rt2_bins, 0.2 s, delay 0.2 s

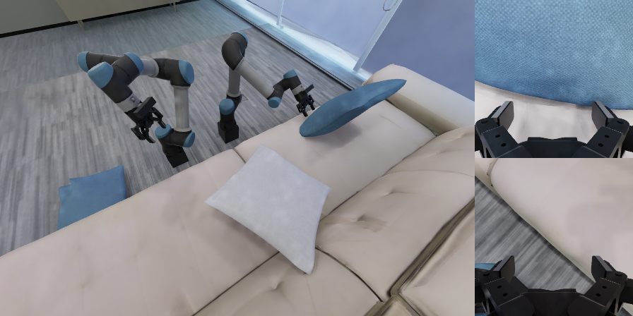R 324 -259 659, 25 21 -94, 67 -75 1, 85. L 432 663 441, 77 19 -61, 25 -97 1, 85. Camera 932 -208 1243, -46 27 -85, 51 86 0

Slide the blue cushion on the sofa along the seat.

0 134 78 119 121 131 144 1 145 136 128 128 128 128 0
